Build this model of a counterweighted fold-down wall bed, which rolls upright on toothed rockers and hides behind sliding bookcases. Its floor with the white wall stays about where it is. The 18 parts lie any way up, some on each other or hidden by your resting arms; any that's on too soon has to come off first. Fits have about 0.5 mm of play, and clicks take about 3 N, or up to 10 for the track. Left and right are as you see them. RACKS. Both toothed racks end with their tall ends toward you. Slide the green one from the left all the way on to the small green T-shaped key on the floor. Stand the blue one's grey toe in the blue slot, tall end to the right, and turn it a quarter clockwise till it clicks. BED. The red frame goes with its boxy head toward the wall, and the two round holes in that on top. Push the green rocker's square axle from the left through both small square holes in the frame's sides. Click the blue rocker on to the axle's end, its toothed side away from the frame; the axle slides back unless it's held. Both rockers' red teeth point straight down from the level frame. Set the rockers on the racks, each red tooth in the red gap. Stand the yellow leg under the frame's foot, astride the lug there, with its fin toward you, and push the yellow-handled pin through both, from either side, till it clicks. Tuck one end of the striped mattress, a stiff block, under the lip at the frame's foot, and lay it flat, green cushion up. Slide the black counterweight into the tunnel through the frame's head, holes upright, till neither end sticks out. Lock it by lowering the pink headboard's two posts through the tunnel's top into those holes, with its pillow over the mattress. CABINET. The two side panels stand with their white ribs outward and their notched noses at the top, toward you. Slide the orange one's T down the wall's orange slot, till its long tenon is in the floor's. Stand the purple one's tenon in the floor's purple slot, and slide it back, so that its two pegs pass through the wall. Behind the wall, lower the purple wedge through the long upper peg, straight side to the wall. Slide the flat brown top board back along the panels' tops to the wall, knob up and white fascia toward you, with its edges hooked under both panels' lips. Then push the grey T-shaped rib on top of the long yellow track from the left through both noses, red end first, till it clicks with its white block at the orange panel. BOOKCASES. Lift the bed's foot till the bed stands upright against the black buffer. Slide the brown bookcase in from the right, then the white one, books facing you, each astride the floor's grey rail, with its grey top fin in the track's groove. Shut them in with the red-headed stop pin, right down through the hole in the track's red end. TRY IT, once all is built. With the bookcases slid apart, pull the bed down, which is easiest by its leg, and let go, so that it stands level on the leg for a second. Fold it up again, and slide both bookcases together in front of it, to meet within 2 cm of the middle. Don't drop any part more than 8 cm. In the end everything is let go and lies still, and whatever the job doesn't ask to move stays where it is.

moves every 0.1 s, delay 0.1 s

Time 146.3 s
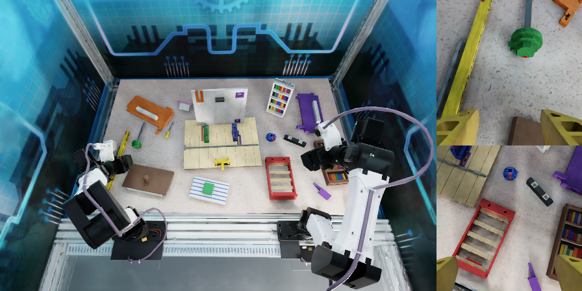C561 R573673340475581553591501541074 L395721358513570570597475507047

L507481514516510501500
L507485512513508500500
L507487510511507500500
L507488509510507500500
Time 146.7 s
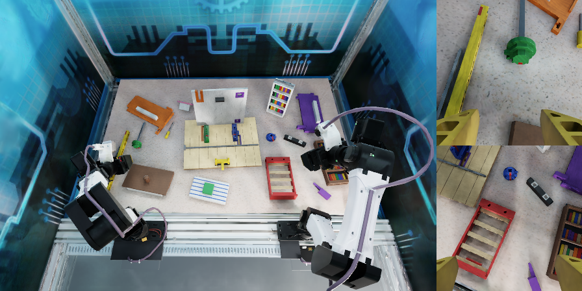C561 R573673340475581553591501541074 L395719359515565574597476503047

L506489508509506499500
L505491507508505499500
L504494505506503499500
L503497503503502499500
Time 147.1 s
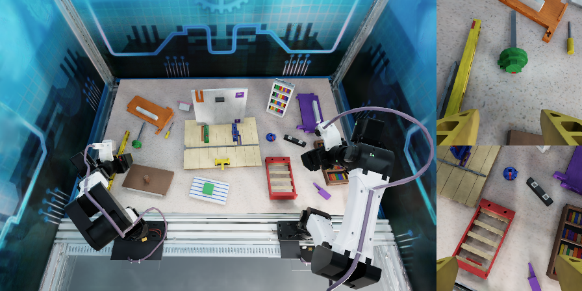C561 R573673340475581553591501541074 L397716361518560578597476497047

L501499501
hold
hold
hold
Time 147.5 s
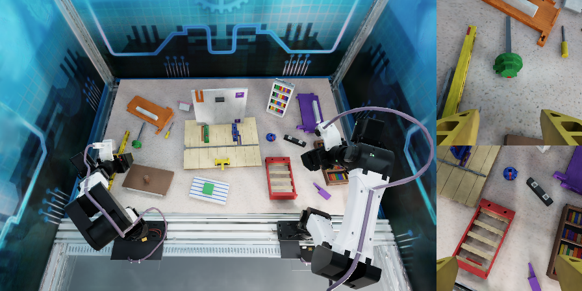C561 R573673340475581553591501541074 L397716361519558579597475494047

hold
L499507509499498500500
L499512518498497500500
L500518526498496500500
L500519530498495501500
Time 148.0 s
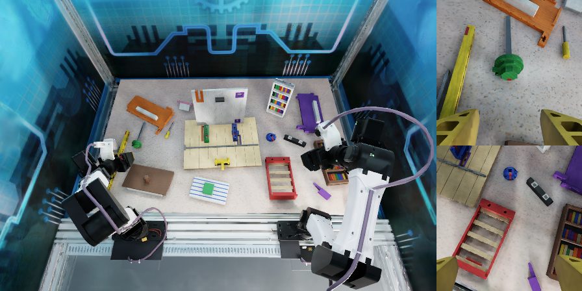C561 R573673340475581553591501541074 L398718364521558579596474494047

L495511523500494502500
L493508523501494503500
L492506523501494504500
L496508522500495503500
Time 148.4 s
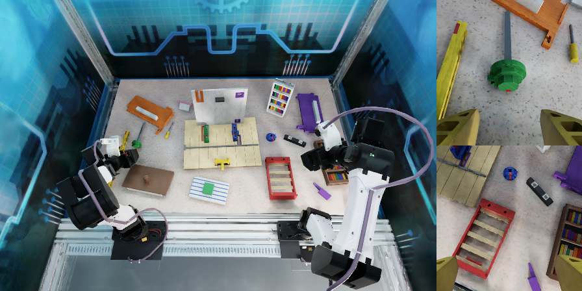C561 R573673340475581553591501541074 L400723369521559578596473495047

L495506520501495503500
L493502520502495504500
L492501519502496504500
L493501518502496503500
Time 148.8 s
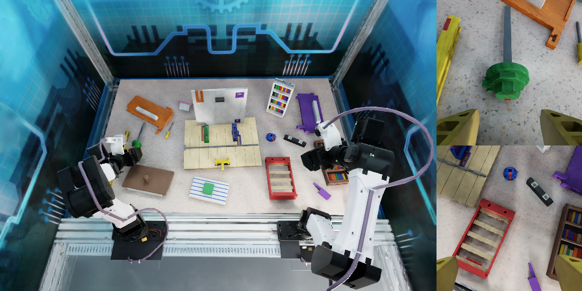C561 R573673340475581553591501541074 L401727373521560577596472495047

L494501517501497503500
L496501515501497503500
L497502514500498502500
L496501512500497502500
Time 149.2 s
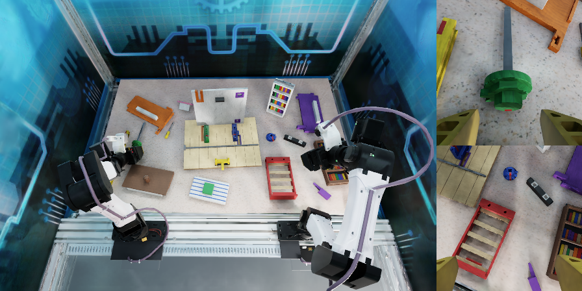C561 R573673340475581553591501541074 L402729375521560577596473495047

L495500511500497502500
L495498509500497503500
L494498509501497503500
L494498508500497503500
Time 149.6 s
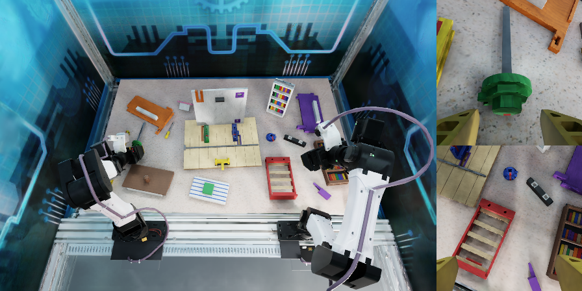C561 R573673340475581553591501541074 L402729376522560577596472494047

L494498508500497503500
L495499506500497502500
L497500503
L498502501
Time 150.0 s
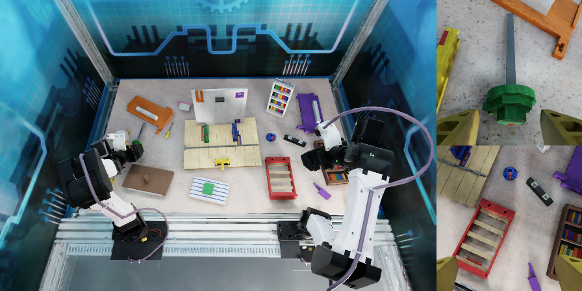C561 R573673340475581553591501541074 L401729378519560578597475496047

hold
hold
hold
hold
